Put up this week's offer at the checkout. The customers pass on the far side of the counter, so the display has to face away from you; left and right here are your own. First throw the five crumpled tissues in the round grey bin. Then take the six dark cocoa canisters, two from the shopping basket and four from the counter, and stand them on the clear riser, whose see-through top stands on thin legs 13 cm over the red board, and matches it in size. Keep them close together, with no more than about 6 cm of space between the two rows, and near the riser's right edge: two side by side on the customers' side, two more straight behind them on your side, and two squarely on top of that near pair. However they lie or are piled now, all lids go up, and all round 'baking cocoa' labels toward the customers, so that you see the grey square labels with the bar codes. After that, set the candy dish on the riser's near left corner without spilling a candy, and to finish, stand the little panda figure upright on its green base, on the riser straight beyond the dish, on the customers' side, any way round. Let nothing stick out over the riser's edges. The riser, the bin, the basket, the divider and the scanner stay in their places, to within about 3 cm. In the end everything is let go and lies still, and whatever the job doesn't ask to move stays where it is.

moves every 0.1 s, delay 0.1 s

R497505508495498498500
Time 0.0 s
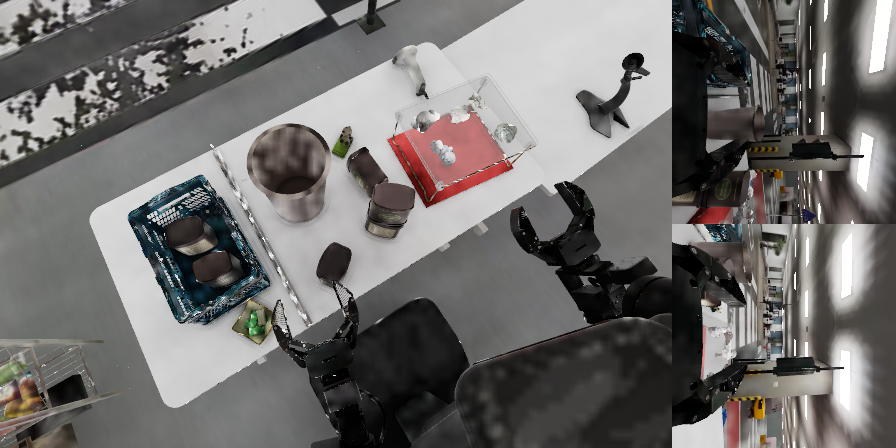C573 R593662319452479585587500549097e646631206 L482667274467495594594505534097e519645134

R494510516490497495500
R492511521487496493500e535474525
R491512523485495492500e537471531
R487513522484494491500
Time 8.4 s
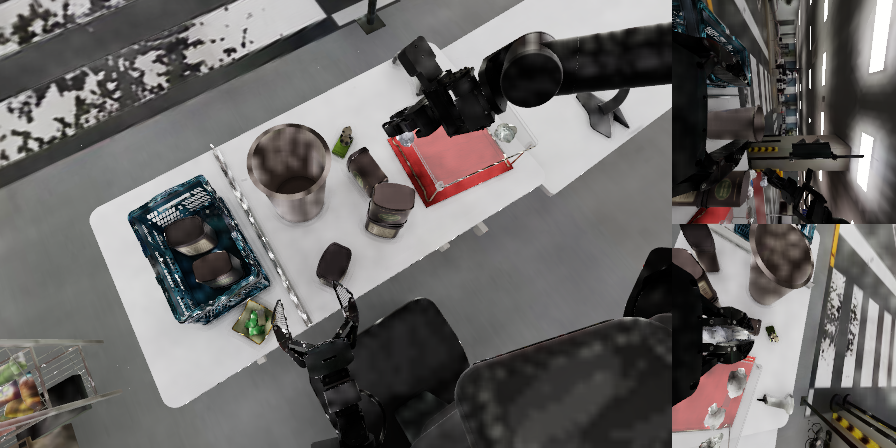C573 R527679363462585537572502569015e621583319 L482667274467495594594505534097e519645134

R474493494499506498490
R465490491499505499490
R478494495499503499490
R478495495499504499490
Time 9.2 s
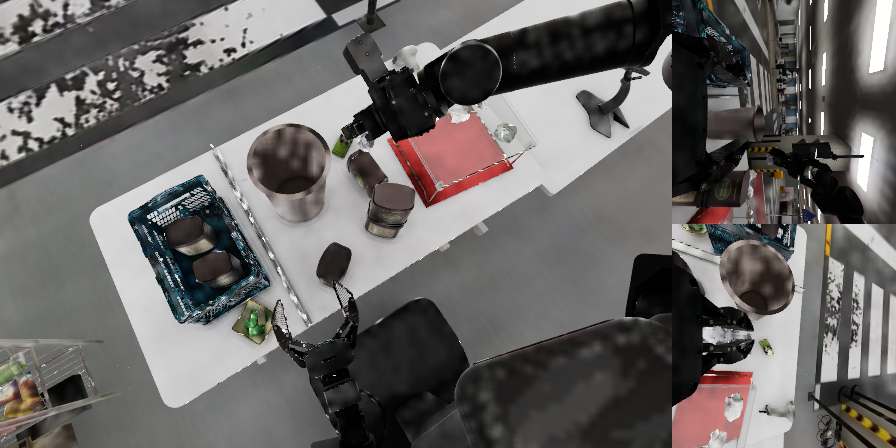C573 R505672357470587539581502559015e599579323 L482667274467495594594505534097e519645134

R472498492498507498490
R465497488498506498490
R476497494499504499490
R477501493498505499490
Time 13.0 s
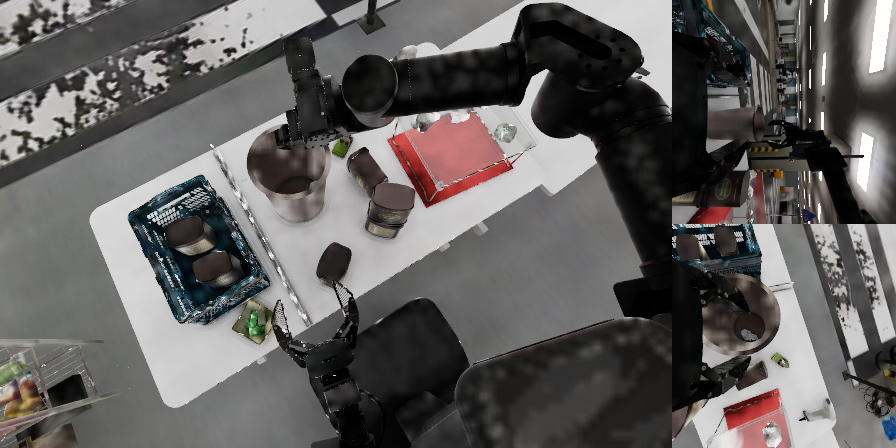C573 R486676353489594532598506517076e576597322 L482667274467495594594505534097e519645134

R532505514498510502500
R533504515499510502500
R533505513499509501500
R521503507499505501500
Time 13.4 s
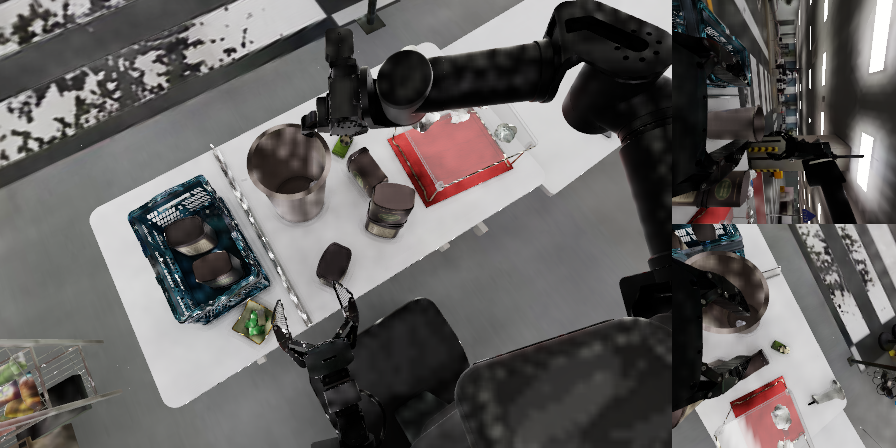C573 R497678358491594531600508504076e586598324 L482667274467495594594505534097e519645134

R521502508500505501500
R527502511500508501500
R534503515499509500500
R522502508499505500500
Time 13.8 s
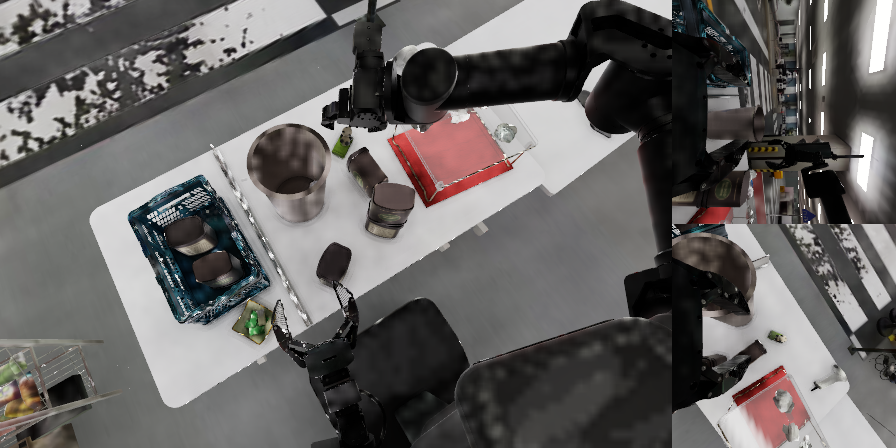C573 R510679363493595531599509493076e595599324 L482667274467495594594505534097e519645134

R522502508500506500500
R528504509500507500500
R535504513500508500500
R523503508500505500500
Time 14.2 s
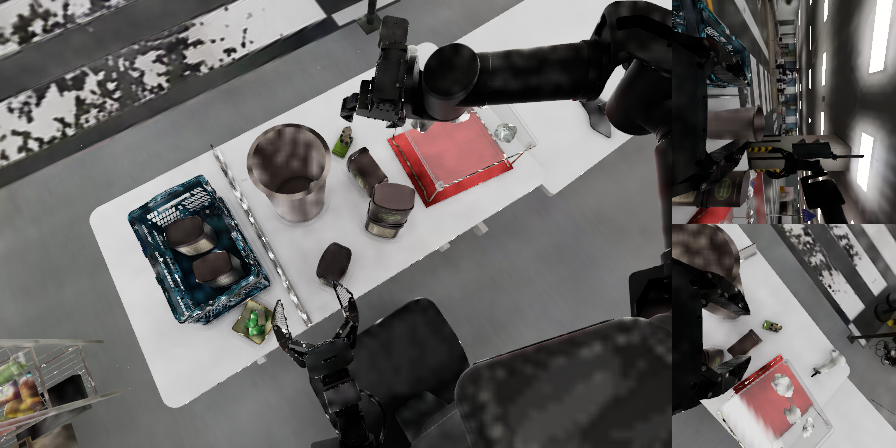C573 R521680367496595531598509483076e603600324 L482667274467495594594505534097e519645134

R522503508501505501500
R528504510501507501500
R535506513500508500500
R521504508500505500500
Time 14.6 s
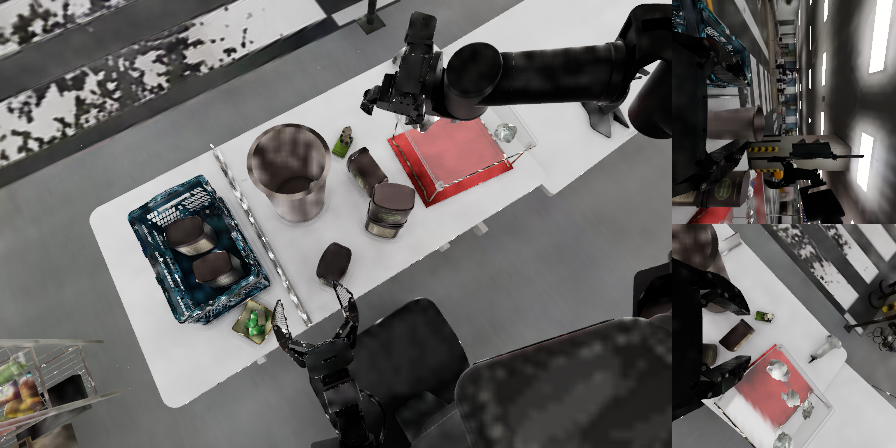C573 R530682371498595532596510475076e610600323 L482667274467495594594505534097e519645134

R522504508500506501500
R528504509501507501500
R536505512501509500500
R522504506500505500500
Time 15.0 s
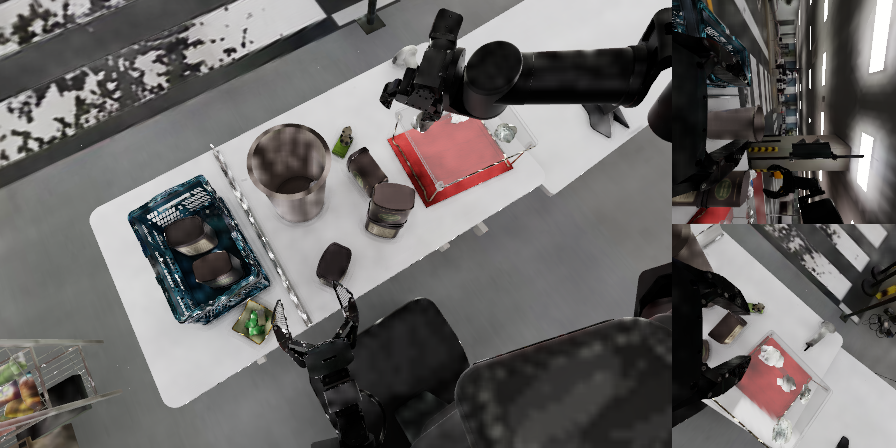C573 R543683376502594533593511464076e617600321 L482667274467495594594505534097e519645134

R522503506500506500500
R529502508500509499500
R536503510500512499500
R535502509499513498500
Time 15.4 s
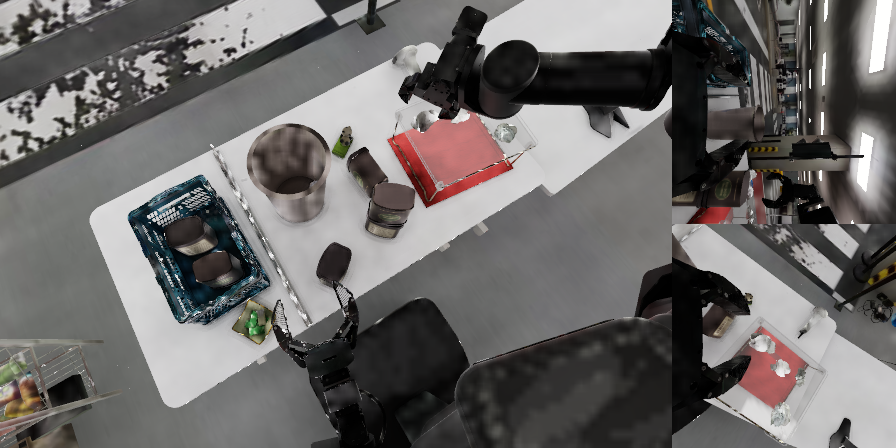C573 R554684379506594533587511453076e622600320 L482667274467495594594505534097e519645134

R536501508498514496500
R529499508499511497500
R528501508499511497500
R528504507499512496500
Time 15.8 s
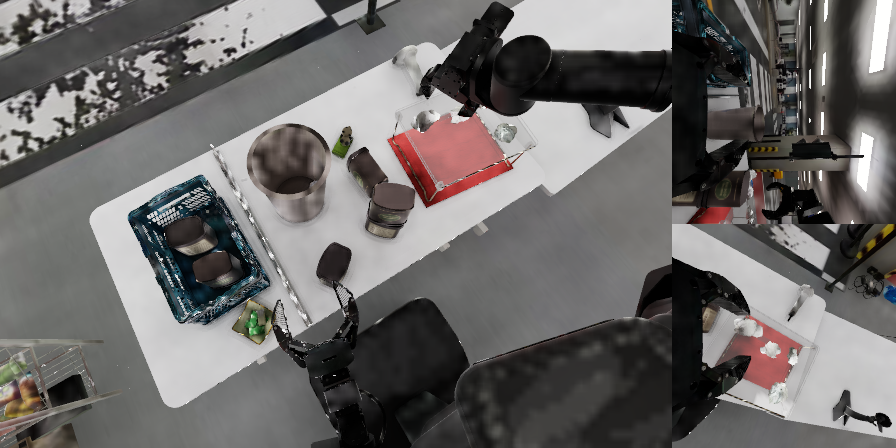C573 R567685382516595528578505438076e625601319 L482667274467495594594505534097e519645134

R525505507499511496500
R515504503499507497500
R509506504500503499500
R507510503500502499500
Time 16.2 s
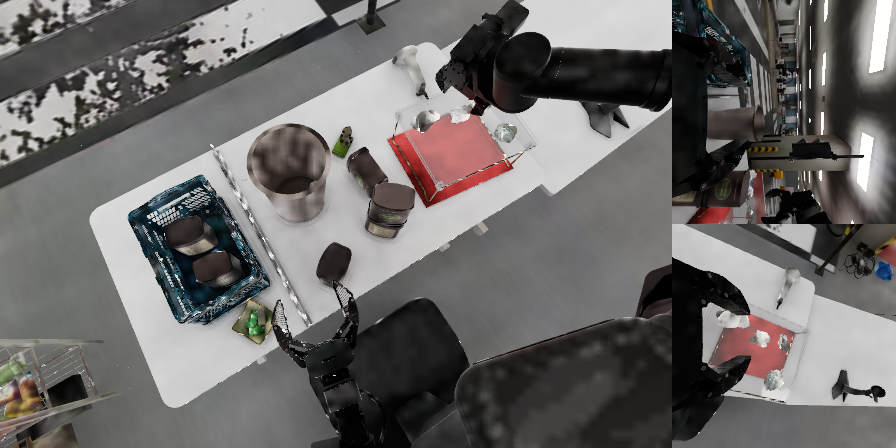C573 R574686384523594525571502430076e624601319 L482667274467495594594505534097e519645134

R507511503
R504509502
R504507502499501500500
R504507502
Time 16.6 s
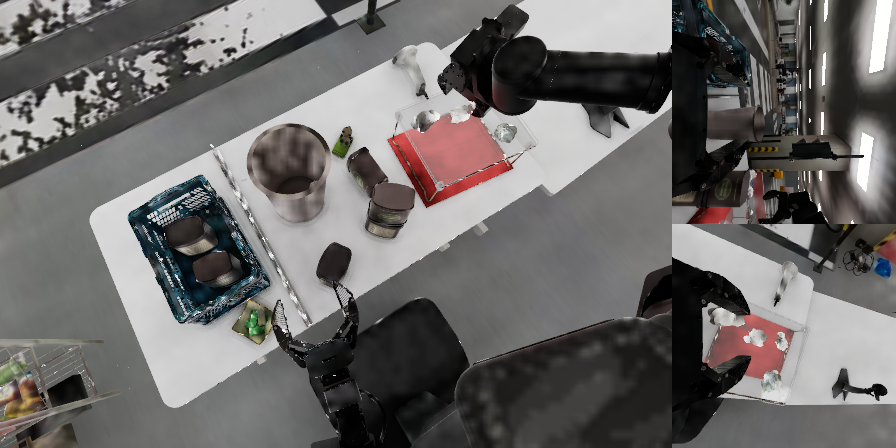C573 R576690385524594524570501428076e624602319 L482667274467495594594505534097e519645134

R504506503
R504506502500501499500
R503505501
R501503501
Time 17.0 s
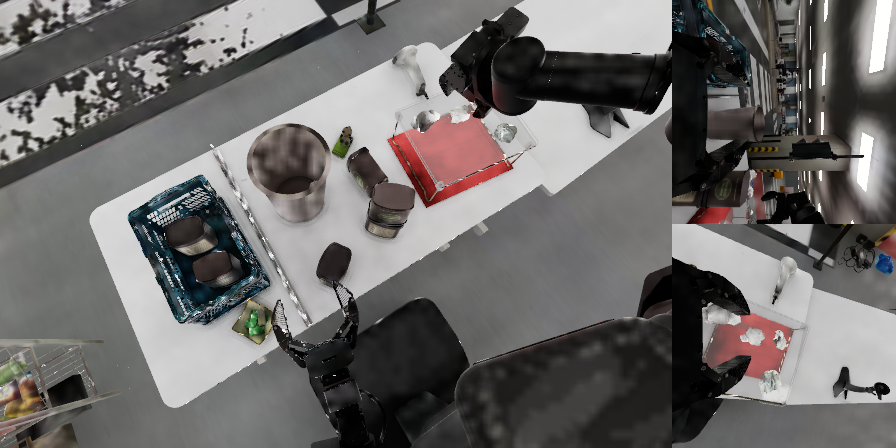C573 R577692386525594523569500428076e623603319 L482667274467495594594505534097e519645134

hold
hold
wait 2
R502511500500502500500
R503521501500503500500
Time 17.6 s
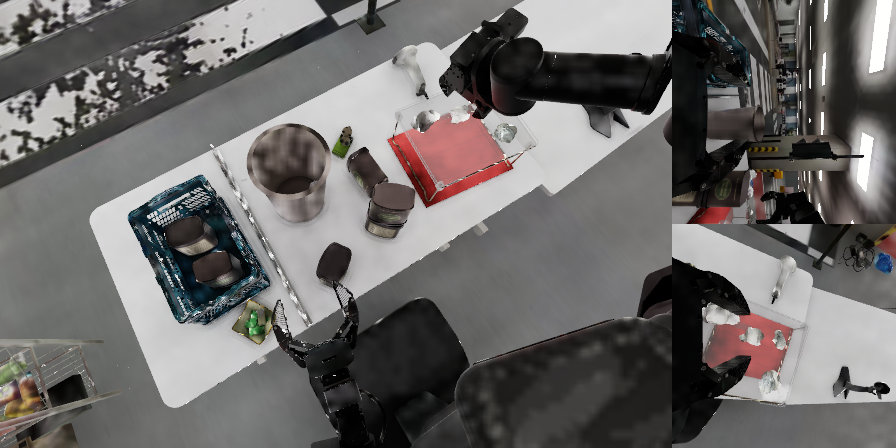C573 R578694386525594523568500427076e622604319 L482667274467495594594505534097e519645134

R506527502
R507527504500502500500
R506516502
R504509501
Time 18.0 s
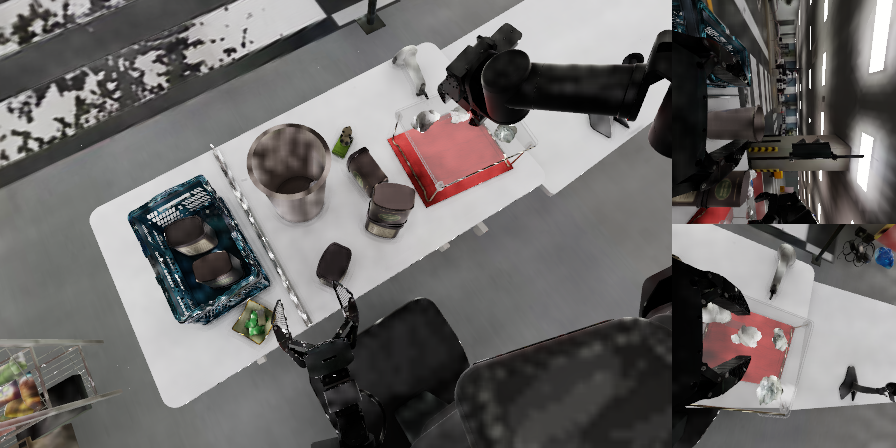C573 R579703387525594523566500425076e620607320 L482667274467495594594505534097e519645134

R502508503
R502506501500500500460
R501502500500500500460e501506498
R500500500500500500460e502505498
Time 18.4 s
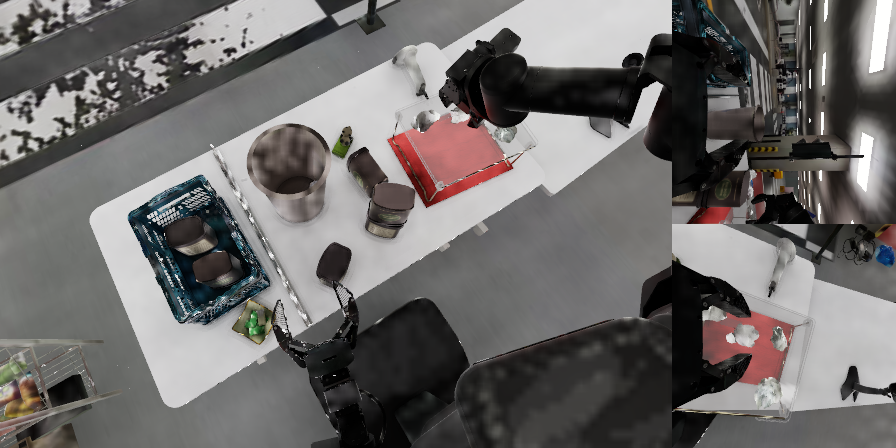C573 R580706388526594523566500425049e619609319 L482667274467495594594505534097e519645134

R501500500500500500460
R501499501500500500463
R501499501500500500466
R501499500500500500466
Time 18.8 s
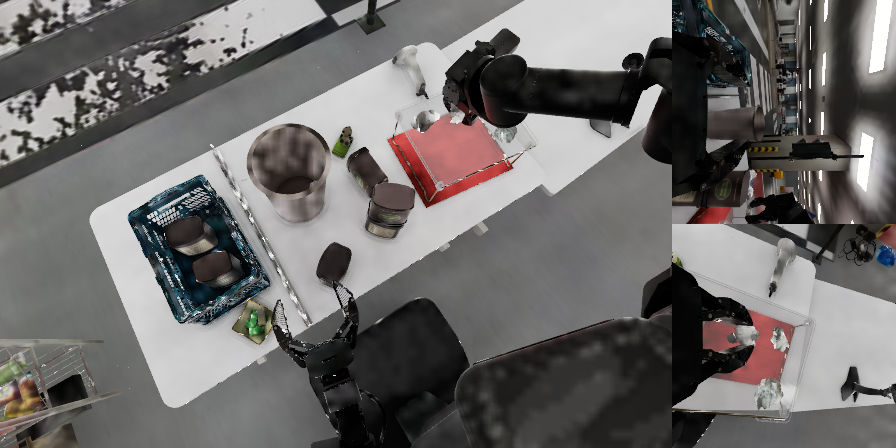C573 R580706388525594523566500425035e620610319 L482667274467495594594505534097e519645134

R501499500500500500466
R501493500
R500486500
R499477502
R498472502
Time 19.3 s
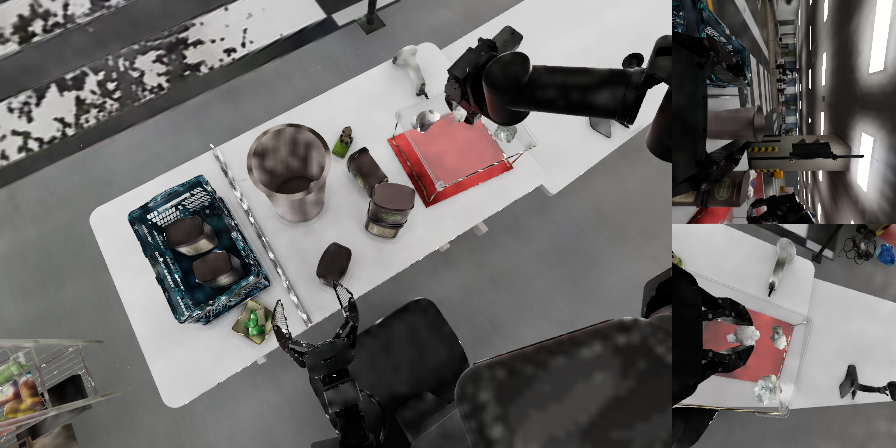C573 R581703387526594522566499425035e621609319 L482667274467495594594505534097e519645134

R498481502
R498492502
R500498500
R500498501
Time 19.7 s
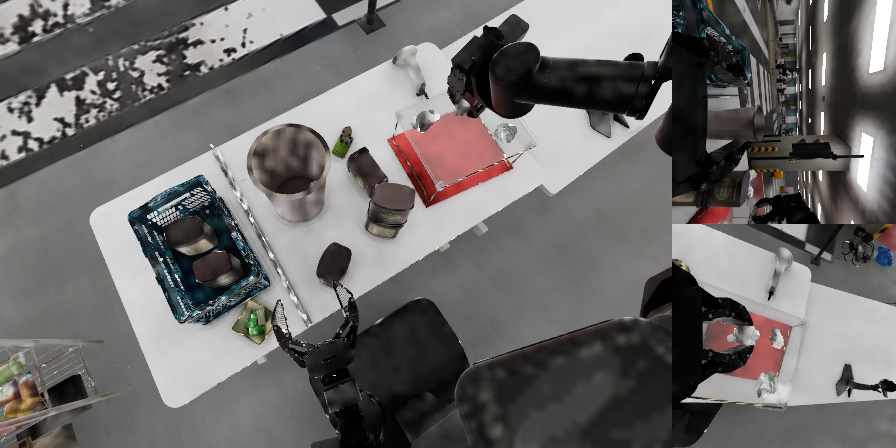C573 R580697387525594522566500425035e622606319 L482667274467495594594505534097e519645134

hold
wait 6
R487492497501496501490
R474485495502492503490
R478488495502494503490
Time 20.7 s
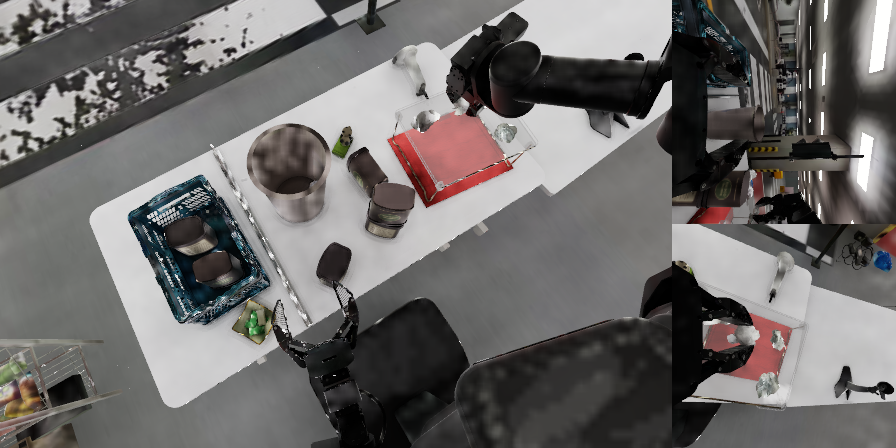C573 R577695387524594524569501427035e623606319 L482667274467495594594505534097e519645134

R479488496502494502490
R474486494502492503490
R467483493502490504490
R466484492502490503490
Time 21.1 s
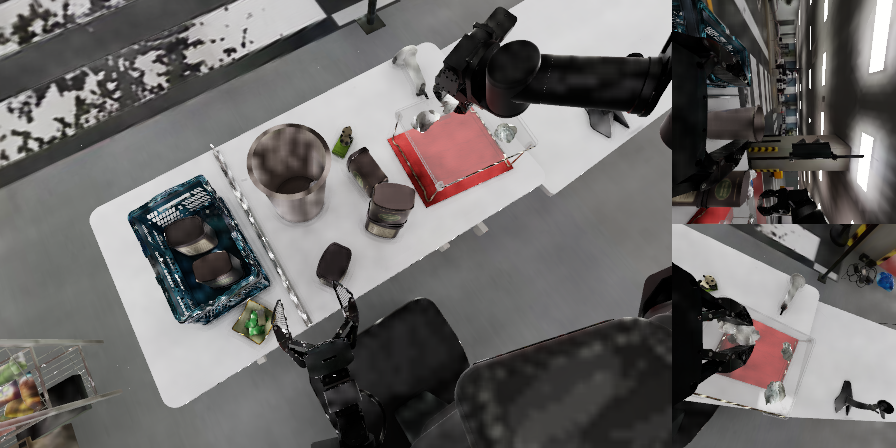C573 R567690385518594529576506435035e622604319 L482667274467495594594505534097e519645134

R466485492502490503490
R465486491501489503490
R466487491501490502490
R464488490501490502490
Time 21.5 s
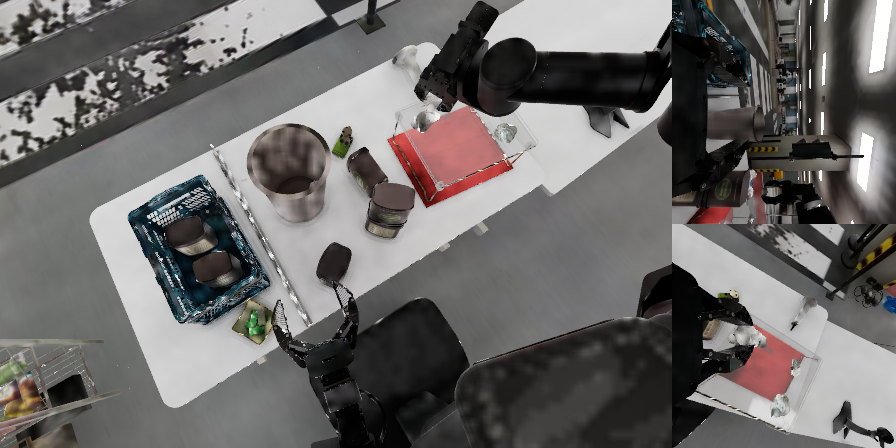C573 R553683382509594533585510448035e619602320 L482667274467495594594505534097e519645134

R464490489501490501490
R465492489501490501490e483492505
R464493487500490501490e482491505
R466493488500490500490
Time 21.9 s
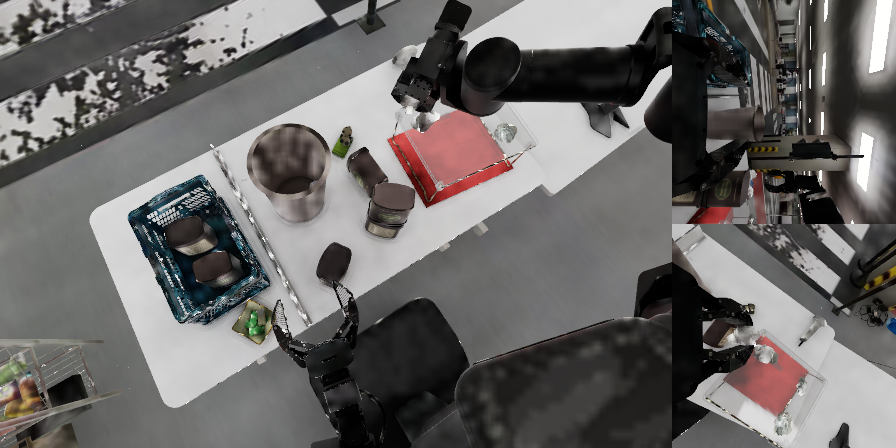C573 R540680378503594535590512459035e614600322 L482667274467495594594505534097e519645134

R466495488501491500490
R466496487501491500490
R466496486501491499490
R467495487501491499490
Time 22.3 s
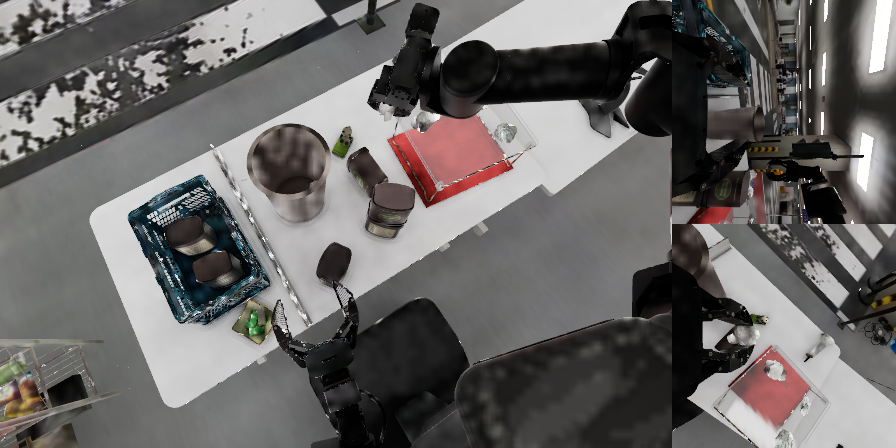C573 R526678373499593536595512472035e606599324 L482667274467495594594505534097e519645134

R467495487501492500490
R467495487501492500490
R466494485501492499490
R466494485501492499490
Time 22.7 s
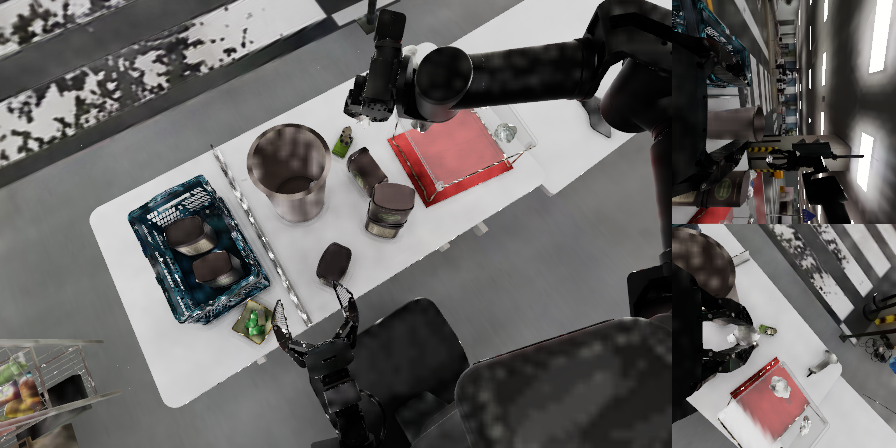C573 R511675366495593537598511485034e596598324 L482667274467495594594505534097e519645134

R467494485501492500490
R468495484501492500490e476491498
R467495483501492499490e473491497
R468495483501491498490
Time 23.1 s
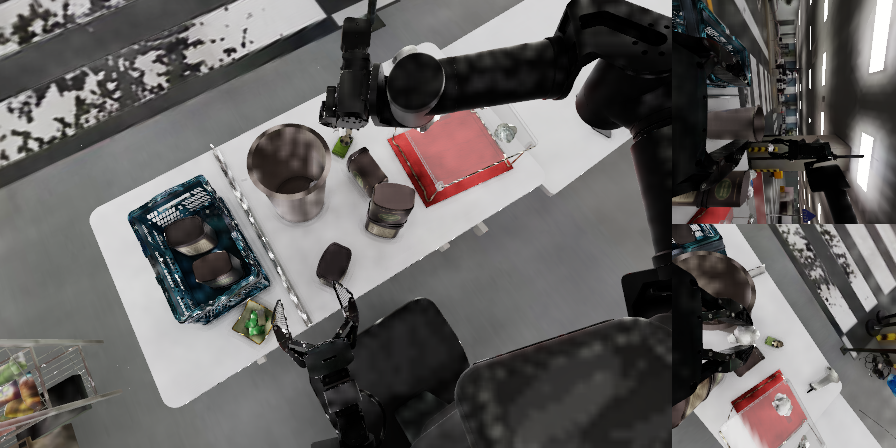C573 R497673360492592538599510497034e586596324 L482667274467495594594505534097e519645134

R482498490500495499490
R482500490500496498490
R475501485500494497490
R468501479499491497490
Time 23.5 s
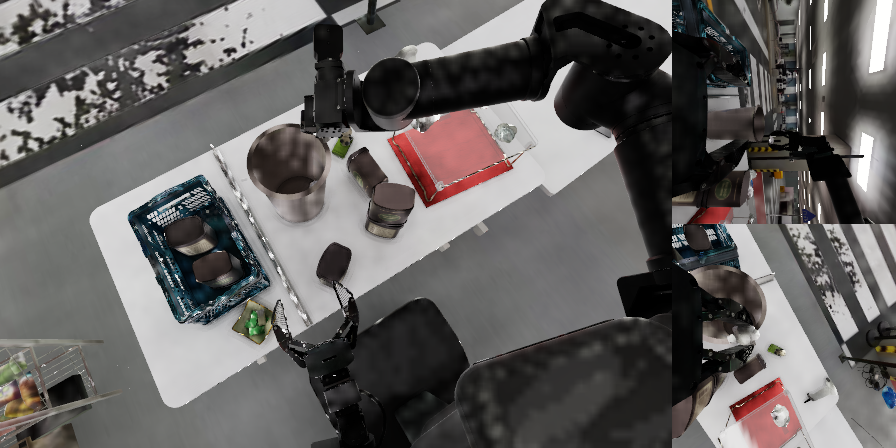C573 R487673354491592537600507506034e577595322 L482667274467495594594505534097e519645134

R472507482499492496490
R476512485499493496490
R480515486498494496490
R486513490498496497490
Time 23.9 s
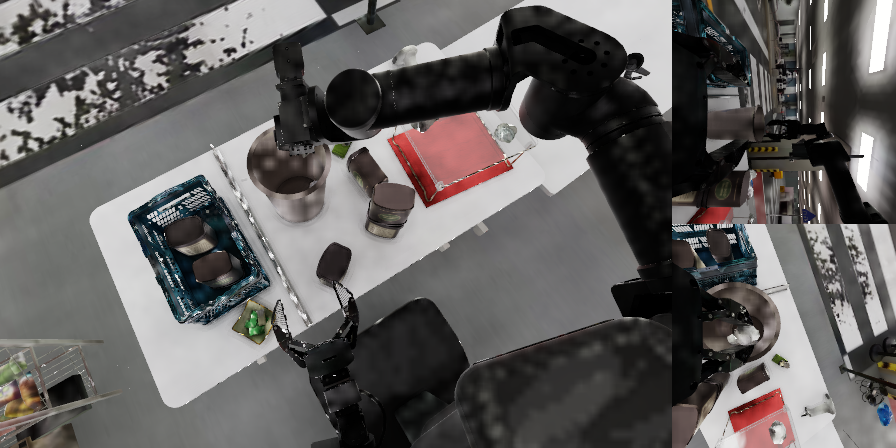C573 R477676348492593535598502517034e566596318 L482667274467495594594505534097e519645134

R492513494499498498540
R497515497499500499540
R499515498499500500538
R500512498500500500520e500512499
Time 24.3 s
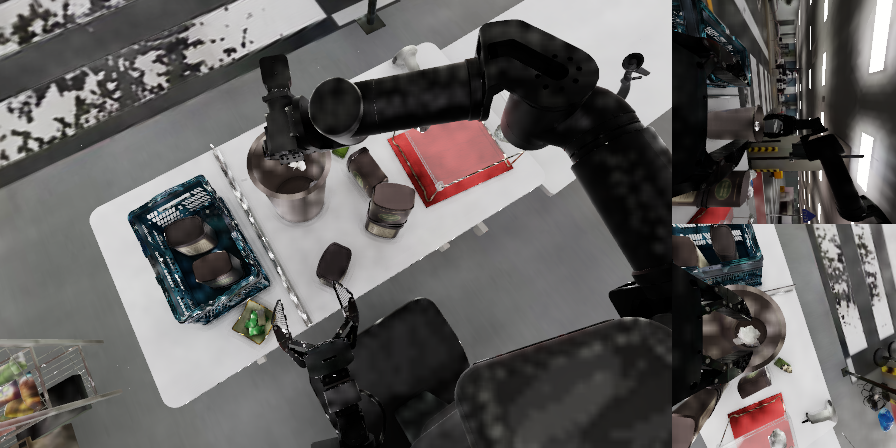C573 R474680346493594534598500519063e562598316 L482667274467495594594505534097e519645134

R500510498500500500507e500512499
R499510497
R500509499
R499509498499499499500
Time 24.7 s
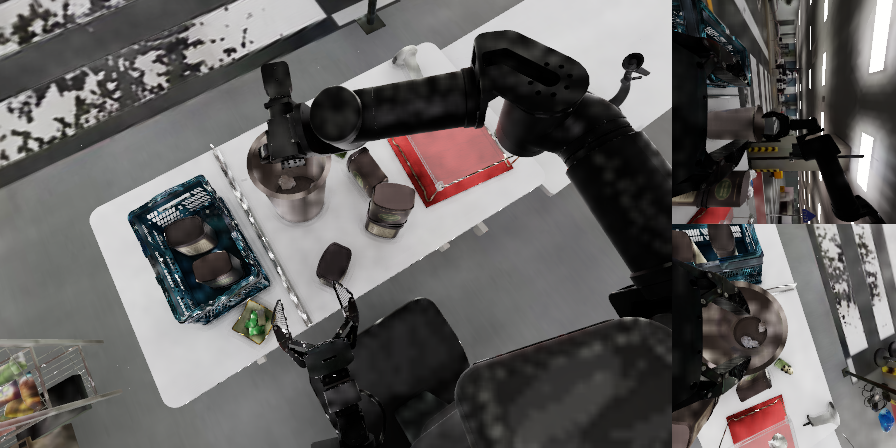C573 R474683346493594534598500519076e561601316 L482667274467495594594505534097e519645134

R499508498
R500505498
R501503498
R500502498
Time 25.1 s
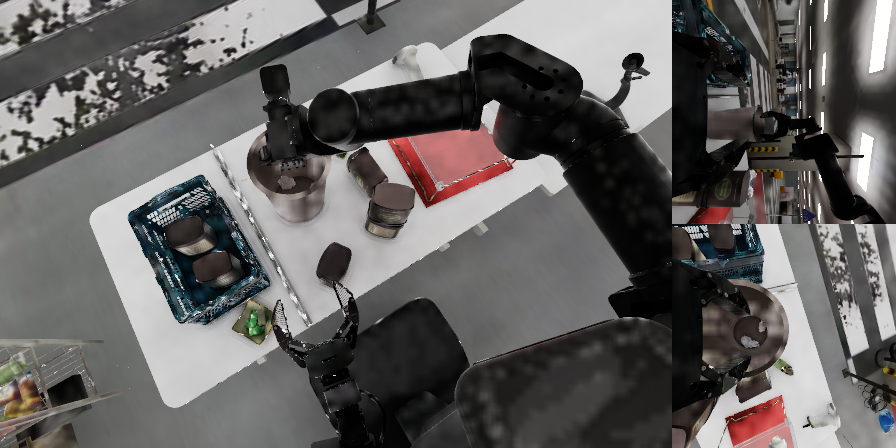C573 R474685346494594534598500520076e560602315 L482667274467495594594505534097e519645134

R500502498
R500502498
R500502498
R500502498
R500502498
R500502499
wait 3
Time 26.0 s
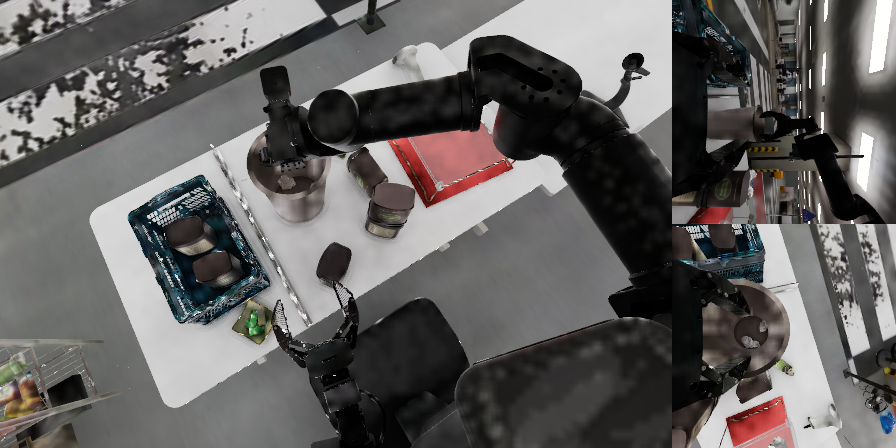C573 R474685346494594534598500520076e561602315 L482667274467495594594505534097e519645134

hold
R500491500
R500482500
R513473508500500501500
R527470515500500502500
R534482519
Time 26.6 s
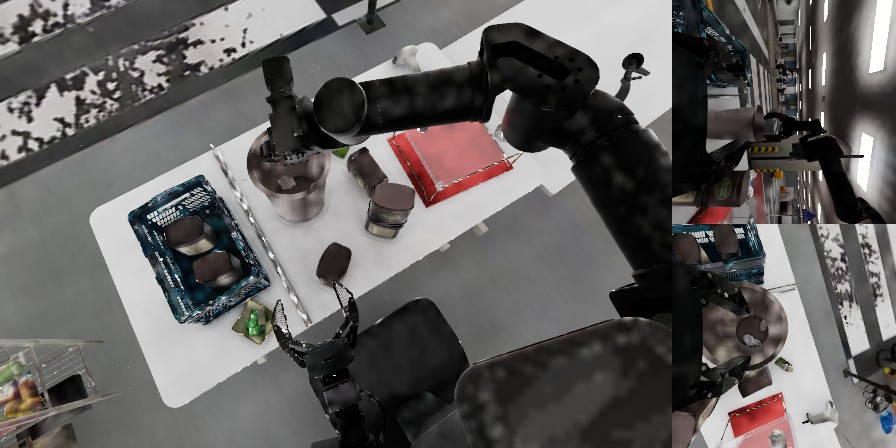C573 R478679347493594533598500520076e565599318 L482667274467495594594505534097e519645134

R532494515500500501500
R532501513500500501500
R521499510
R521499510500501500500
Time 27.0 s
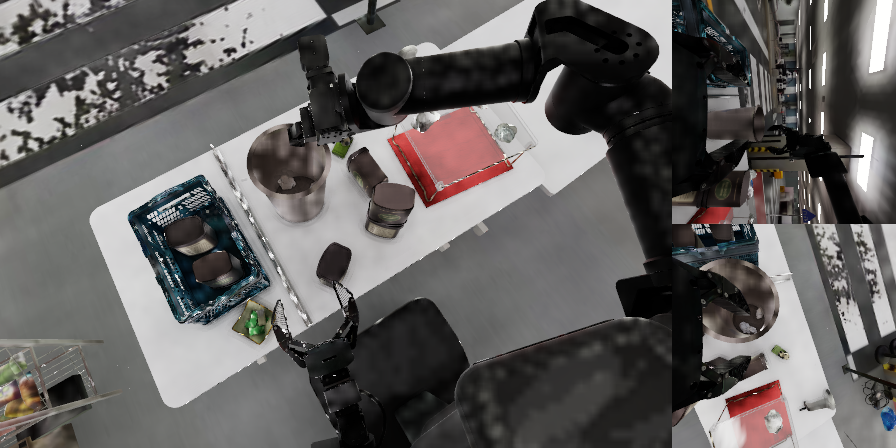C573 R492677354492594533598502518076e580597323 L482667274467495594594505534097e519645134

R526500512
R534501517500501500500
R522500510
R521499509500501500500
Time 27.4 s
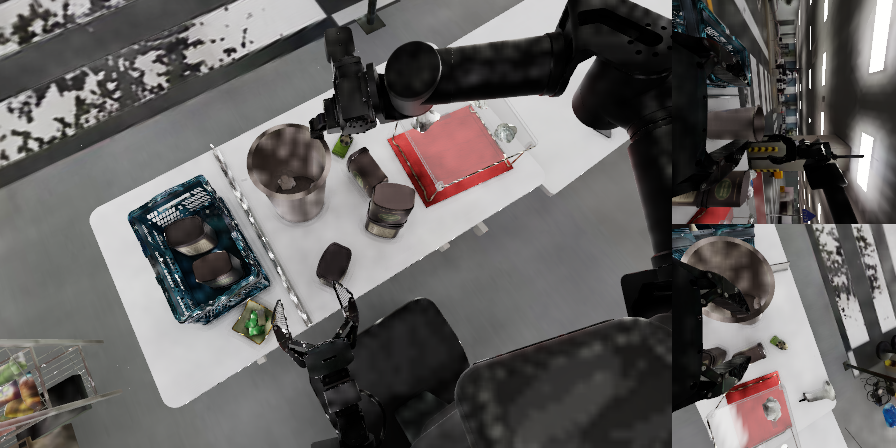C573 R501677358493594532599502517076e588596324 L482667274467495594594505534097e519645134

R527499511
R535500516500502500500
R522499510
R521499509500501500500e516493500
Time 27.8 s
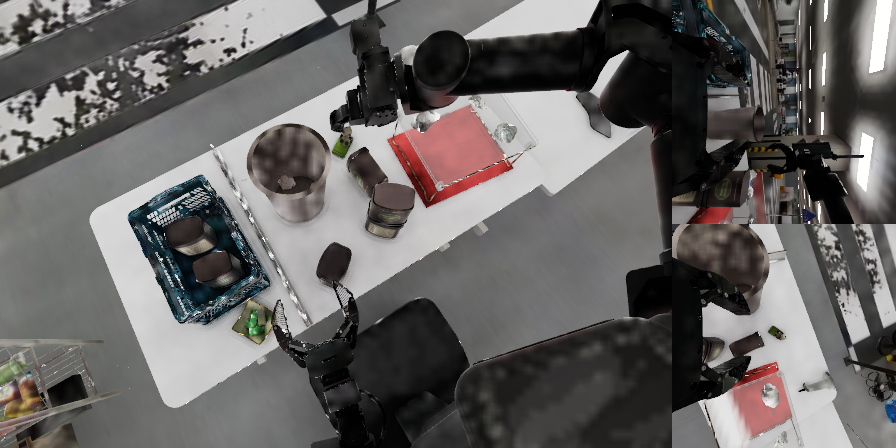C573 R513678363494595531599502515076e599595324 L482667274467495594594505534097e519645134

R527499510500501499500e520492499
R536500515500503499500
R522499509
R522500509500501499509
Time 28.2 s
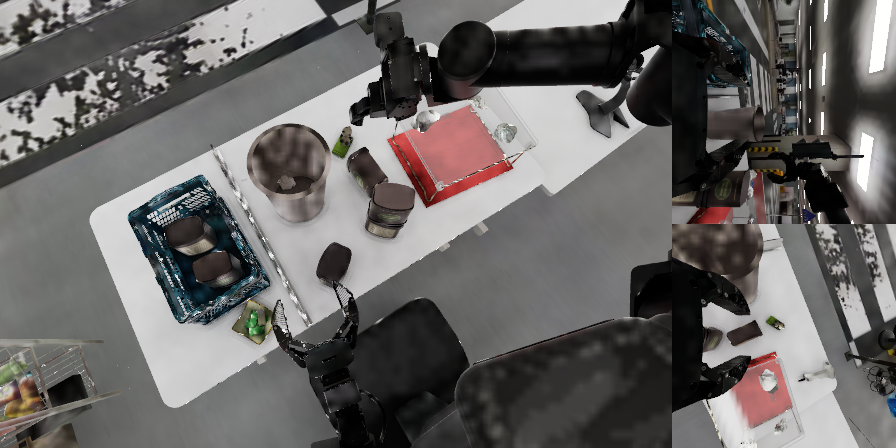C573 R524679367495595531599501512076e606594324 L482667274467495594594505534097e519645134

R527500511500501499509
R536501515501503500507
R523499509
R522500508500501500500
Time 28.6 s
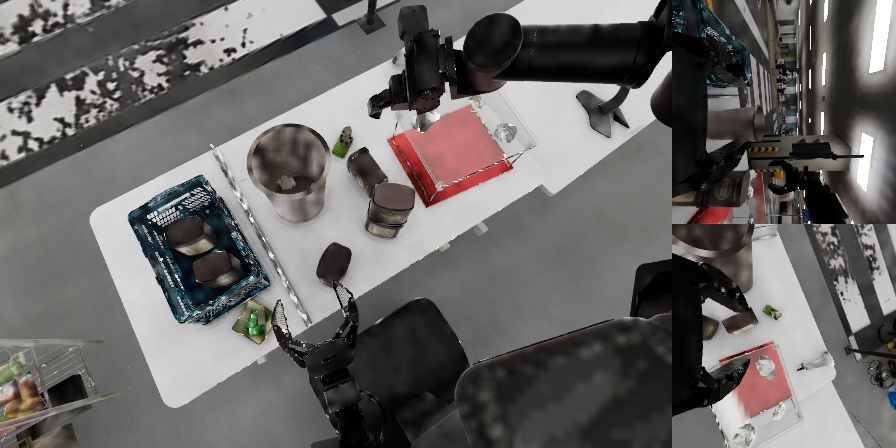C573 R534679371496595531600501510084e613594323 L482667274467495594594505534097e519645134

R527501511500501500500
R536503515501503499500
R523501510
R522501509
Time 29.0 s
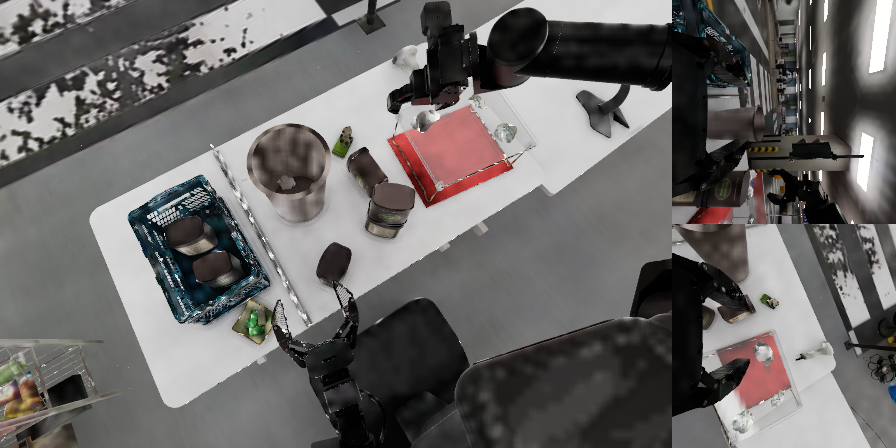C573 R545681374498595531600500508085e620594321 L482667274467495594594505534097e519645134

R528501512500502500500
R537503515501504500500
R522501510
R523501508
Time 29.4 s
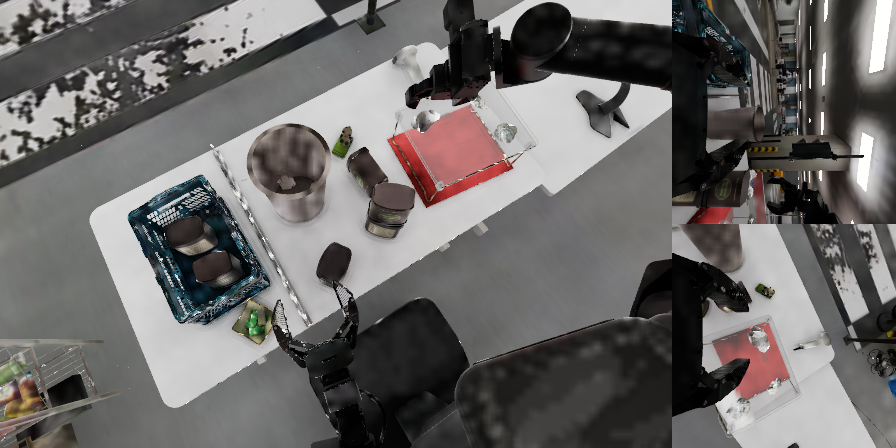C573 R556682379498595531600500505085e626594318 L482667274467495594594505534097e519645134

R528500510501501500500
R538501515501504500500
R523501509
R524500509501503500500
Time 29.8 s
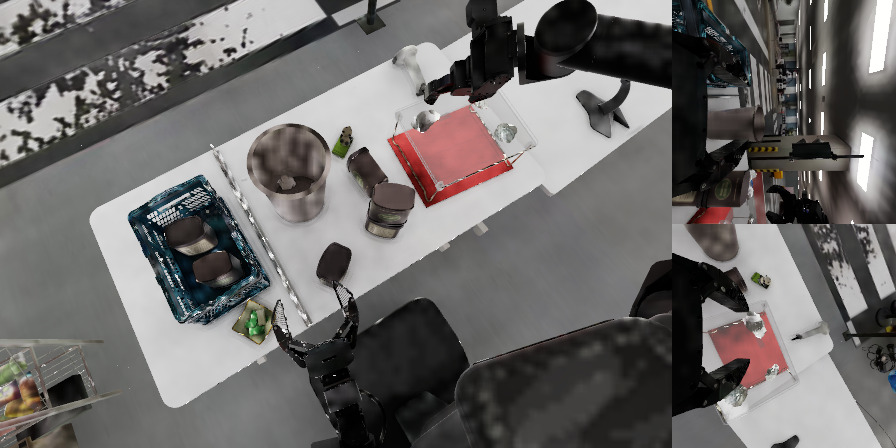C573 R566683382499595532600500503085e632595315 L482667274467495594594505534097e519645134

R529500510
R538500513501503499500
R524499509501503499500
R522502509501503500500
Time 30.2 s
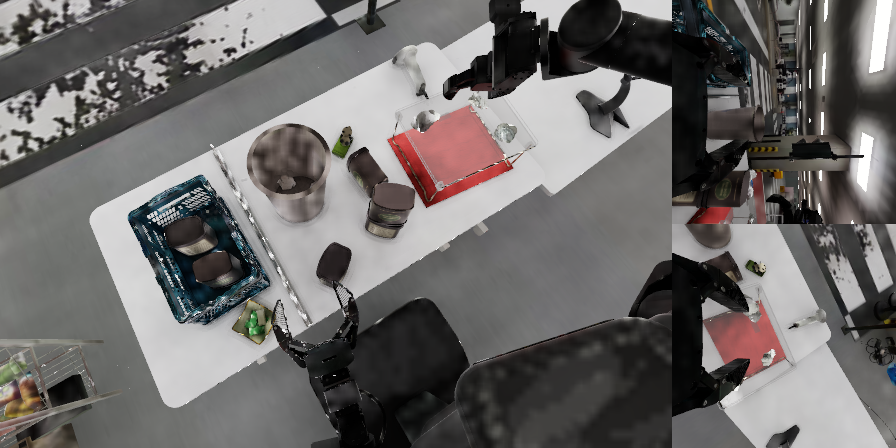C573 R579684386501595533600500499085e637595313 L482667274467495594594505534097e519645134

R526505511501502500500
R531506511501503499500
R524505508501503500500
R513503504
